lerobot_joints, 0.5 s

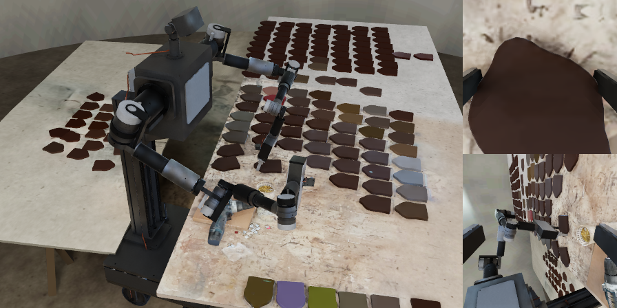R joints 155 -90 -47 -60 40 136 9, 571 -273 326, -6 93 -36, 2 -36 -93, 82. L joints 15 71 7 -105 -89 83 94, 314 161 14, -29 0 -96, 0 100 0, 81. Camera 792 -1535 1267, -28 77 -56, 94 34 0
{"right_j1.pos": 154.6, "right_j2.pos": -90.2, "right_j3.pos": -47.1, "right_j4.pos": -60.5, "right_j5.pos": 39.8, "right_j6.pos": 136.1, "right_j7.pos": 9.2, "right_grip.pos": 100, "left_j1.pos": 15.3, "left_j2.pos": 71.2, "left_j3.pos": 7.3, "left_j4.pos": -105.1, "left_j5.pos": -89.4, "left_j6.pos": 82.9, "left_j7.pos": 94.0, "left_grip.pos": 98}

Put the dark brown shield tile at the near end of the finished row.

{"right_j1.pos": 154.6, "right_j2.pos": -90.2, "right_j3.pos": -47.1, "right_j4.pos": -60.5, "right_j5.pos": 39.8, "right_j6.pos": 136.1, "right_j7.pos": 9.2, "right_grip.pos": 100, "left_j1.pos": 14.0, "left_j2.pos": 71.1, "left_j3.pos": 6.4, "left_j4.pos": -105.4, "left_j5.pos": -90.9, "left_j6.pos": 83.9, "left_j7.pos": 94.0, "left_grip.pos": 60}
